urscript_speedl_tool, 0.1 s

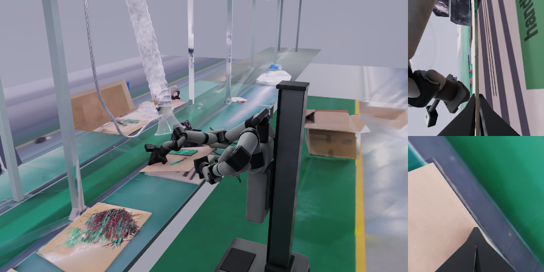R -293 812 1787, -70 71 3, -38 -41 83, 0. L -39 768 1682, -43 21 88, 22 97 -12, 3. Base. Camera 830, 0 34 94, 100 0 0

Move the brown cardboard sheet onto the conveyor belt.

speedl(in_tool([0.005, 0.001, -0.063, 0.13, -0.14, 0.03]), a=5) # right
rq_move(255) # right
speedl(in_tool([0.000, 0.000, 0.000, 0.00, 0.00, 0.00]), a=5) # left
rq_move(255) # left
set_base([0.000, 0.000, 0.00])
